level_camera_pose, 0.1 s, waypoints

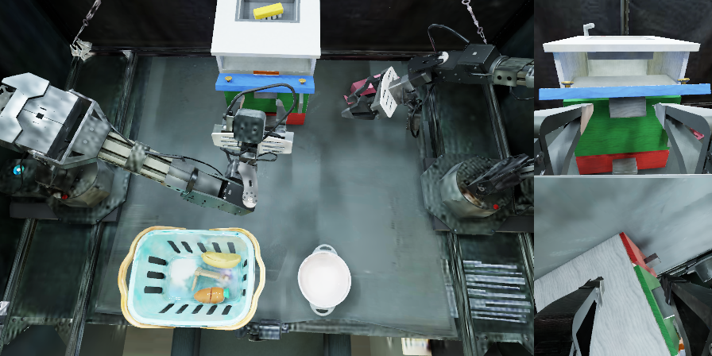R 191 669 425, -68 74 2, -38 -33 -87, 51. L -21 552 363, 13 6 99, 99 -1 -13, 63. Camera 777, -1 94 34, 100 1 0
R548667356432574502462467413051 L495638341513506599599499487063

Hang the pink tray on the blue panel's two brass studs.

R549668355435576506466479409049 L489636334524515596597499476064
